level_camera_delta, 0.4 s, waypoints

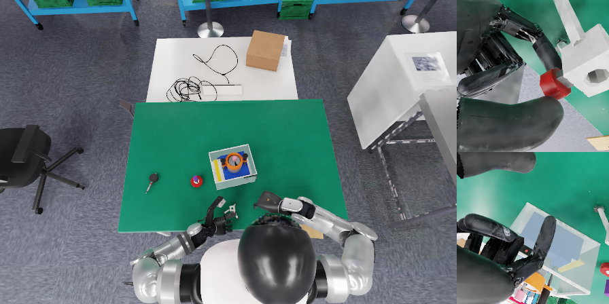R 133 1144 216, -18 98 0, -83 -15 54, 47, tips 35 126 121, 46 147 148, 30 99 79, 7 105 80, -18 110 73. L 8 1200 210, 99 -14 7, -14 -99 -4, 17, tips 73 -131 86, 90 -125 134, 48 -91 76, 27 -99 79, 11 -103 74. Camera 1287, -2 91 42, 100 2 0

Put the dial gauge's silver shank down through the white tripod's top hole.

R500500500500500500498t500500500i500500500 L501502500500500500519t506505513i500498501
